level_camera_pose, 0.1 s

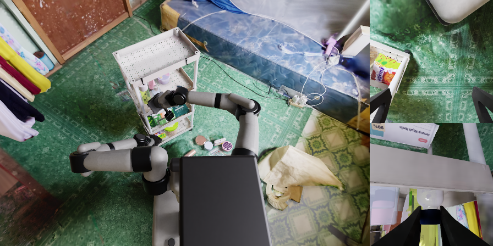R -174 888 576, -53 72 44, -65 -1 -76, 20. L -197 1136 406, -3 100 1, -55 -1 -83, 89. Camera 1494, 0 89 46, 100 0 0
R456722394447572544435499424020 L451784351497600501445499417089

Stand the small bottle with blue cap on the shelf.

R456723394447572544436500424000
